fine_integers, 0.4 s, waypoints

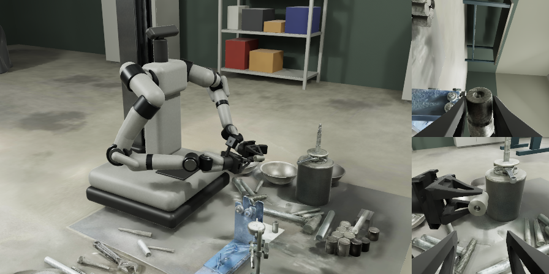R 391 71 270, 33 93 -16, 94 -34 -6, 50. L 418 177 250, 89 -46 3, 2 9 100, 27. Base. Camera 1064 -1358 947, -48 80 -34, 86 52 0
39057,7062,27046,-16083,-10670,-13171,4953,41846,17659,24985,13297,8914,7937,2697,0,0,0

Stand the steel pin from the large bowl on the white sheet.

39007,7178,27708,-16021,-10695,-13193,5072,40949,16223,24694,12423,10678,7126,0,0,0,0
